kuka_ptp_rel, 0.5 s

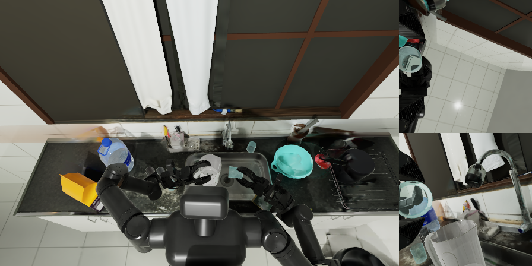R joints 47 -37 -29 -130 -155 41 -20, 315 -182 269, 63 76 -16, -33 7 -94, 52. L joints 97 134 39 -112 87 -61 -31, 318 -34 306, 8 -95 31, -95 2 31, 83. Camera -113 4 1321, 54 1 -84, -1 -100 -2

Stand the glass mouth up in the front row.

R: PTP_REL {A1 -2.23, A2 3.19, A3 6.05, A4 0.77, A5 1.68, A6 1.67, A7 4.39}
R: GRIP(11.2)
L: PTP_REL {A1 2.85, A2 3.57, A3 2.88, A4 2.42, A5 -0.20, A6 -0.54, A7 0.97}
L: GRIP(83.8)
